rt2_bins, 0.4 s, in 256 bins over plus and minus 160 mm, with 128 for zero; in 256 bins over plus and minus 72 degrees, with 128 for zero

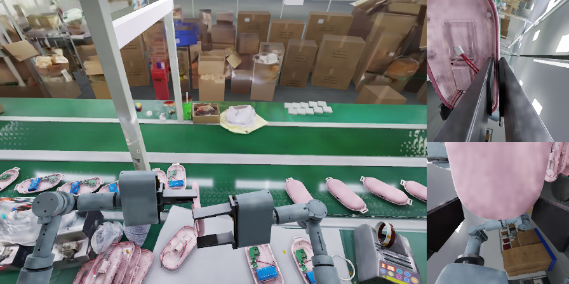R 459 29 324, -16 99 -1, -25 -6 -97, 87. L 542 55 342, 15 -98 -10, 28 -6 96, 5. Base. Camera 215 -1 808, 76 0 -64, 0 -100 0

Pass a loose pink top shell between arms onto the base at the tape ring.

0 131 128 125 128 128 128 0 128 128 128 128 128 128 255 128 128 128
